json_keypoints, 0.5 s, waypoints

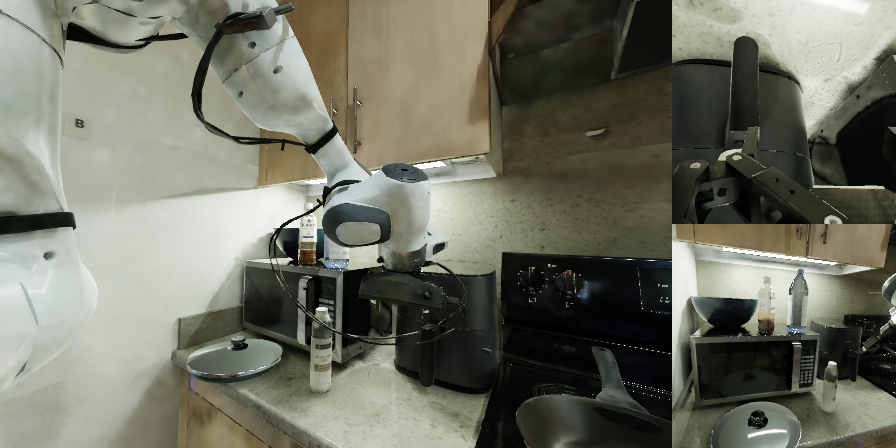R 576 -162 210, 59 15 -79, -13 99 9, 88. Camera -40 -298 377, 90 43 5, 43 -90 2
{"arm": {"points": [505.1, -179.6, 304.6, 583.5, -215.0, 205.0, 569.5, -108.4, 214.6]}}

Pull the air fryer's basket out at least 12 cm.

{"arm": {"points": [558.5, -196.9, 318.0, 609.8, -259.2, 214.0, 626.6, -152.3, 214.6]}}
